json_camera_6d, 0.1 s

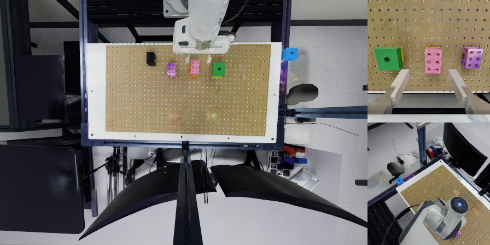R 65 -281 549, 4 -5 100, -100 -3 3, 79. Camera 694, -1 6 -100
{"arm": {"position": [0.065, -0.281, 0.549], "rotation": [-0.025, 0.998, 0.050, -0.999, -0.027, 0.034], "gripper": 0.079}}

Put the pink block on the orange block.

{"arm": {"position": [0.055, -0.289, 0.542], "rotation": [-0.018, 0.998, 0.057, -1.000, -0.018, 0.010], "gripper": 0.080}}
